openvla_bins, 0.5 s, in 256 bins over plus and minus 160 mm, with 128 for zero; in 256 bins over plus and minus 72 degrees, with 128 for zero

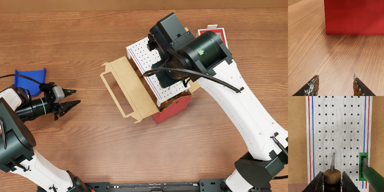R 63 -65 689, -16 4 99, 87 -47 16, 16. L -243 4 860, 84 -28 47, 45 84 -31, 39. Camera 910, 0 -33 -94

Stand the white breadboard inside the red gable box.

128 134 145 128 128 128 0 128 128 128 128 128 128 107
